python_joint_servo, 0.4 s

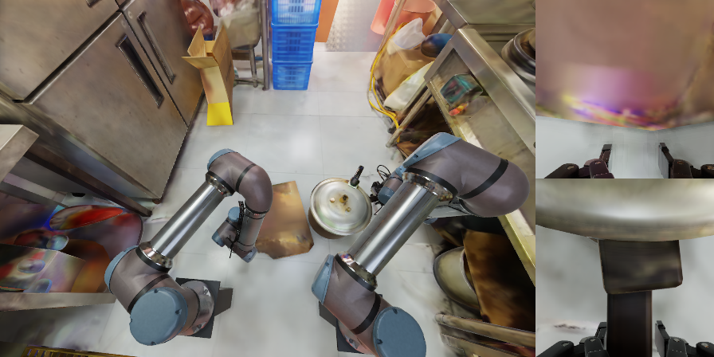R joints 51 -27 98 -162 -90 33, 557 -558 172, 1 -2 -100, 95 32 0, 50. L joints 57 -4 121 -207 -90 220, 365 201 32, 0 -1 -100, -95 -31 0, 49. Camera 91 1 1217, 48 6 -88, 7 -100 -3
right.servo_j([0.898, -0.463, 1.710, -2.830, -1.575, 0.583])
right.gripper.move(0.050)
left.servo_j([1.003, -0.074, 2.107, -3.615, -1.579, 3.837])
left.gripper.move(0.049)

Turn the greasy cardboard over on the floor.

right.gripper.move(0.011)
left.servo_j([0.981, -0.028, 2.052, -3.606, -1.579, 3.816])
left.gripper.move(0.048)
